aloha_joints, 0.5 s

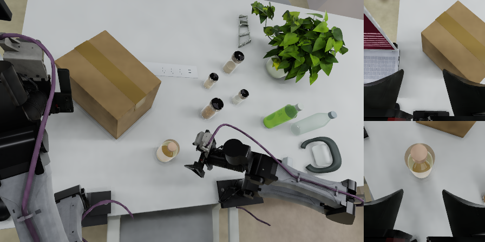R joints 60 50 28 -15 -2 -2, 132 -70 119, 37 71 -60, 89 -46 0, 86. L joints 16 57 74 -51 13 9, 270 354 315, 84 1 -55, 1 -100 0, 87. Camera 2 196 852, 32 -30 -90, -10 -95 28
[0.286, 0.994, 1.295, -0.898, 0.228, 0.149, 1.00, 1.047, 0.870, 0.489, -0.266, -0.035, -0.027, 0.99]

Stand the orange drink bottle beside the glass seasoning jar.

[0.286, 0.994, 1.295, -0.898, 0.228, 0.149, 1.00, 1.088, 0.905, 0.534, -0.255, -0.002, 0.000, 1.00]
